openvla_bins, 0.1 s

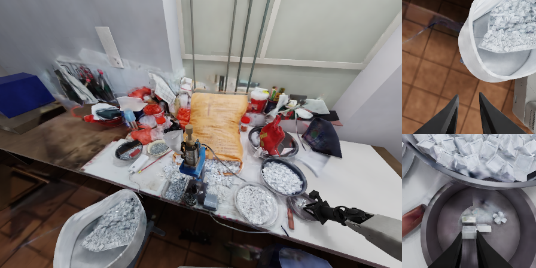R 593 416 714, -25 30 92, 88 -33 35, 19. L -676 500 396, -3 38 92, 100 -7 6, 29. Base. Camera 833, -1 -74 -67

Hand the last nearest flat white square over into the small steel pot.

129 130 129 128 128 128 0 128 128 128 128 128 128 86 128 128 128
